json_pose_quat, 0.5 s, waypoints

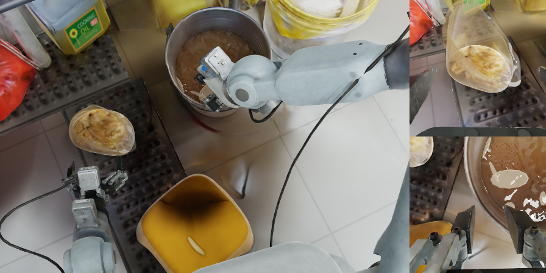R 489 -93 281, 27 16 -95, 50 -87 0, 33. L 433 214 245, 83 -11 -55, -14 -99 -1, 101. Camera 107 37 1437, 25 -7 -97, -28 -96 0
{"right": {"position": [0.489, -0.093, 0.281], "rotation": [0.043, -0.954, -0.254, -0.156], "gripper": 0.033}, "left": {"position": [0.433, 0.214, 0.245], "rotation": [0.028, 0.878, -0.065, 0.473], "gripper": 0.101}}

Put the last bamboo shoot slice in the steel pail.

{"right": {"position": [0.309, -0.017, 0.280], "rotation": [0.026, -0.963, -0.251, -0.095], "gripper": 0.034}}
